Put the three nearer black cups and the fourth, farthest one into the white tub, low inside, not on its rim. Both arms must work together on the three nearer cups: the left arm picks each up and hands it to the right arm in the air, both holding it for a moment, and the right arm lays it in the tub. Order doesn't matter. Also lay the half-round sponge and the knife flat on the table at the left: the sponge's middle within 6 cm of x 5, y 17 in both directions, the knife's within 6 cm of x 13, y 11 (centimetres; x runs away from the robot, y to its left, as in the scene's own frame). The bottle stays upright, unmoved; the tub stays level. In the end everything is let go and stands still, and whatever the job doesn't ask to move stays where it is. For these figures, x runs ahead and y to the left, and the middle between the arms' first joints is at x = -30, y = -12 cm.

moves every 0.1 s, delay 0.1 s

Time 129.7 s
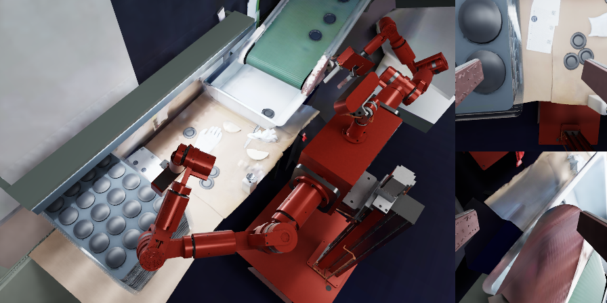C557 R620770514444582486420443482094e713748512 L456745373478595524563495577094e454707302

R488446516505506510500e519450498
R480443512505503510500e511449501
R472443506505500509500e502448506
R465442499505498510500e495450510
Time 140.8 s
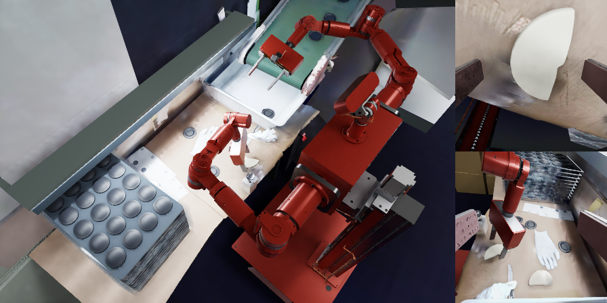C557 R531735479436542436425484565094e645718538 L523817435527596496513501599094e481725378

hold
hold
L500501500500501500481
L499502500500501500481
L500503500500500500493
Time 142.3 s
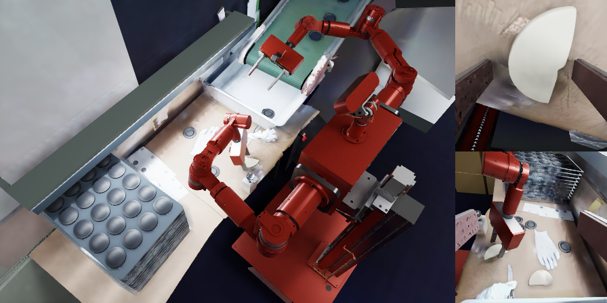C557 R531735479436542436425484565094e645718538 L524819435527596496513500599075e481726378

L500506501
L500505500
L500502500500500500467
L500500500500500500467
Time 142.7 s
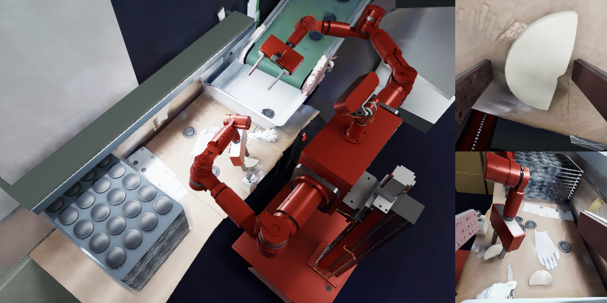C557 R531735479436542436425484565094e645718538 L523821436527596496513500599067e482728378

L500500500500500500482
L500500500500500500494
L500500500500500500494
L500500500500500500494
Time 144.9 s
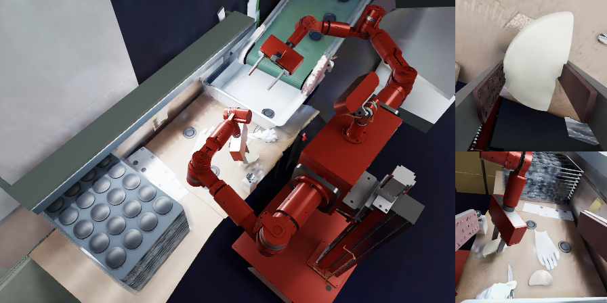C557 R531735479436542436425484565094e645718538 L523811436527596497513500599048e480721377

L493500496e495499496
L473501484500502502500e483495485
L450501468500505503500e469490470
L436500453500506503500e460486455
L433498439499506502500e458484443
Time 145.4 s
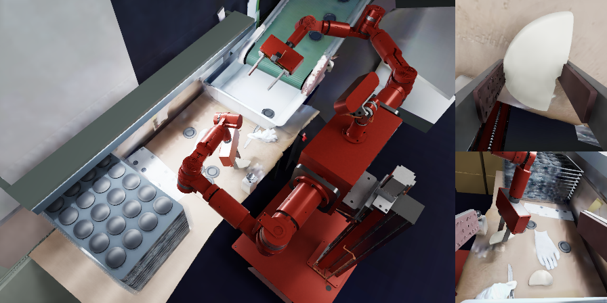C557 R531735479436542436425484565094e645718538 L506811423524597495520500598048e470718365

L439498431499506500500e461485435
L453497429500505499500e468487433
L468497435500504498500e477490438
L481497449501504497500e485493450
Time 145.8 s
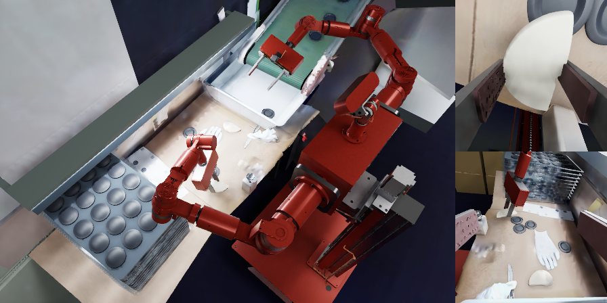C557 R531735479436542436425484565094e645718538 L487811397524597491528502596048e457713344

L491498470501502498500e493497469
L497499489e498499489
L499500498
hold
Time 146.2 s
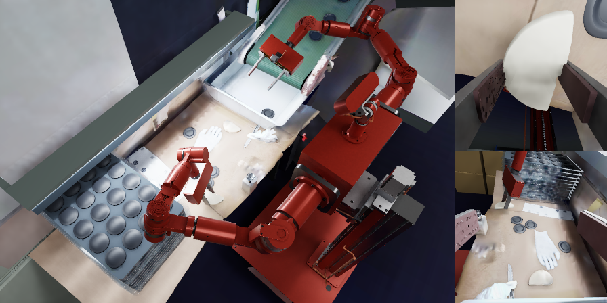C557 R531735479436541436425484565094e645718538 L484810386526596492531500595048e454712331

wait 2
L500505500
L500509500
L500511499
L500511500
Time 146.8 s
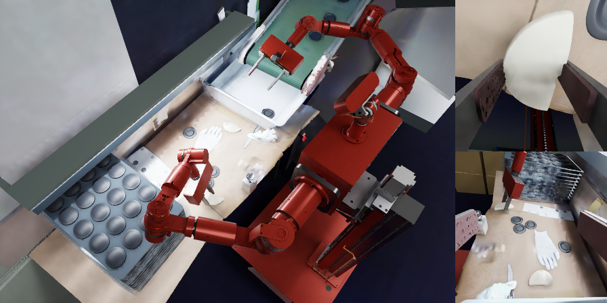C557 R531735479436541436425484565094e645718538 L484812386526596492531500595048e454713331

L501511500
L501510500
L500511500
L500511500
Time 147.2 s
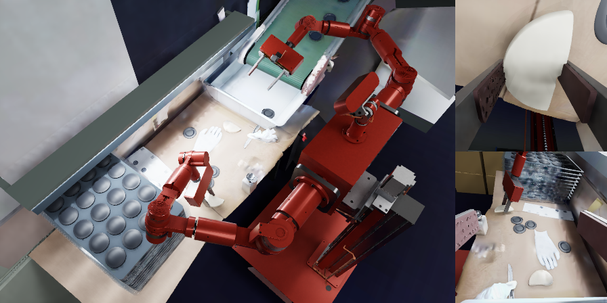C557 R531735479436541436425484565094e645718538 L484817386526596492531500595048e454715332

L500509500
L500508500
L500505500500500500518
L500501500500500500518
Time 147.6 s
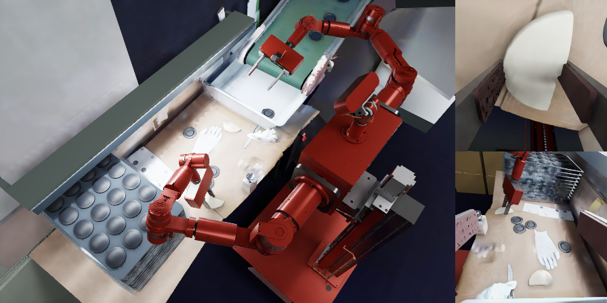C557 R531734479436541436425484565094e645718538 L484820386526596492531500595052e454717333

L500500500500500500509
hold
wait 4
L500495500
L500491500
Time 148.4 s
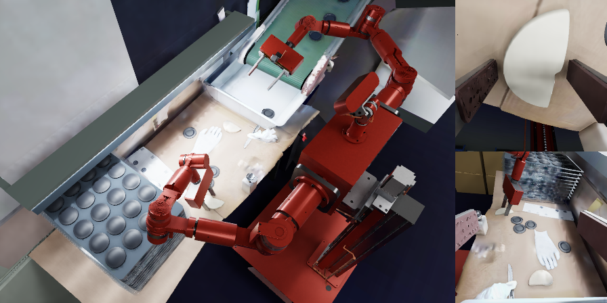C557 R531734479436541436425484565094e645718538 L484820386526596492531500595065e454717333

L499488500
L500487500
L500487501
L500487500
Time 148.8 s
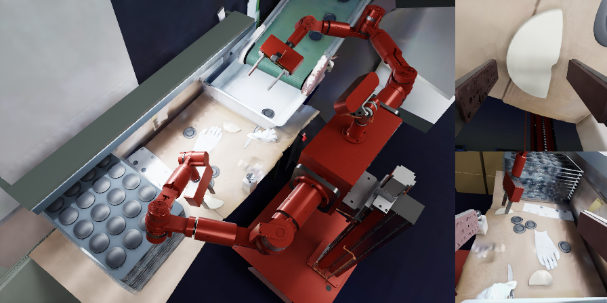C557 R531734479436541436425484565094e645718538 L483815386526596492531500595065e454714332

L500487500500500500529
L500486500500500500529
L500492500500500500514
L500498500
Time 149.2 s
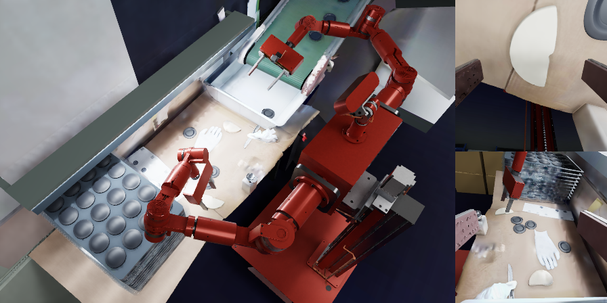C557 R531734479436541436425484565094e645718538 L483810387525596492531500595095e454712331

hold
hold
L499500501500501500500e500500501
L498501504502506501500e501500504
L497501508504513502500e502499508
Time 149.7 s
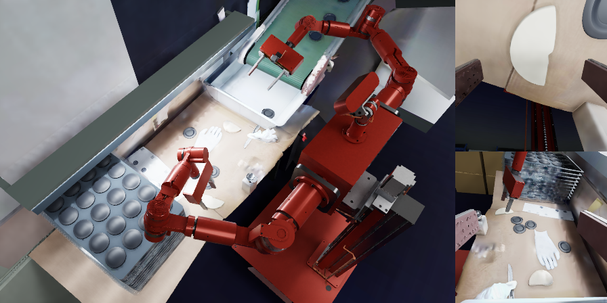C557 R531734479436541436425484565094e645718538 L483810387525596492534499594095e454711333

L496502512505520503500e503498512
L495503516506524504500e504498515
L495502518507527504500e504498516
L495502520507531505500e505498517
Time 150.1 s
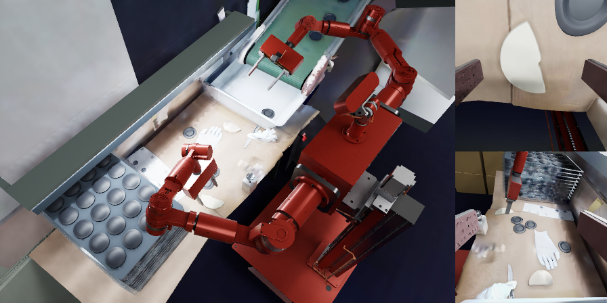C557 R531734479436541436425484565094e645718538 L482811392519598492561495579095e455711337

L495502521507532505500e506498518
L496501522506532505500e506498518
L497501522505531505500e507498518
L498501521505530505500e507498517
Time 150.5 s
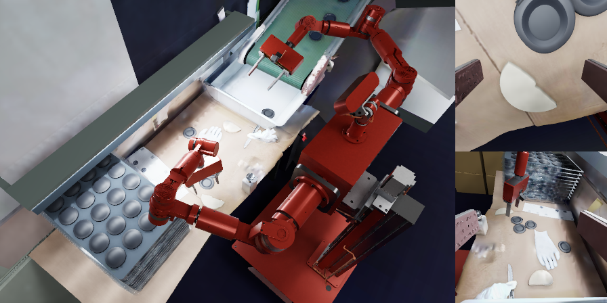C557 R531734479436541436425484565094e645718538 L479812402507600496593495536095e458710345

L498500519504526505500e506498514
L499499516503522504500e505499512
L500500512502516503500e504499509
L500500507501509502500e503500506
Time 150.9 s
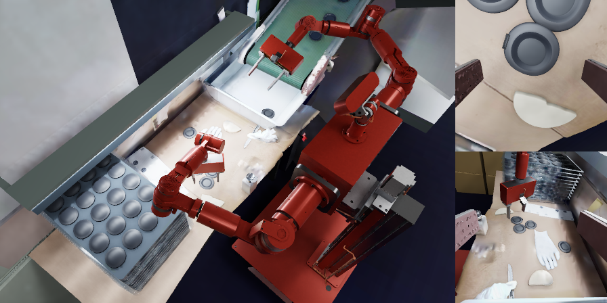C557 R531734479436541436425484565094e645718538 L479812408501600499600499503095e460709349

L500500503500504501500e501500502
hold
hold
hold
